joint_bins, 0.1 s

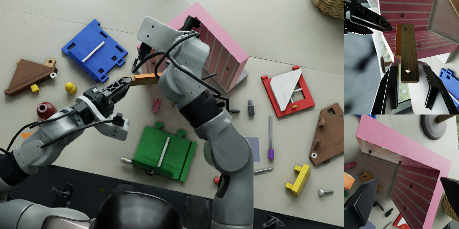R joints -112 -13 65 49 15 62 58, 415 21 225, 51 19 -84, 85 -29 45, 83. L joints -14 78 -5 -42 11 13 -32, 309 111 203, 77 -52 -36, -30 20 -93, 22. Camera 77 -32 936, 25 5 -97, 20 -98 0

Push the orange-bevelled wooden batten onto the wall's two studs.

128 128 128 128 128 128 128 255 107 112 97 128 148 148 129 0
